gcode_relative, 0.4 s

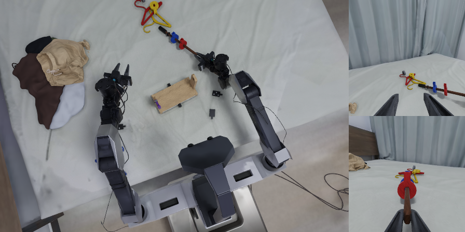R 623 -213 78, 85 42 -31, 44 -90 -1, 10. L 597 166 315, 82 -46 -33, -49 -87 0, 35. Camera 173 82 1302, 14 -5 -99, -34 -94 0

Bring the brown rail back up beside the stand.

T1 G91 G1 X0.2 Y-0.3 Z-0.4 A0.0 B0.0 C0.0 S5.1
T2 G91 G1 X0.0 Y0.0 Z0.0 A0.0 B0.0 C0.0 S36.4
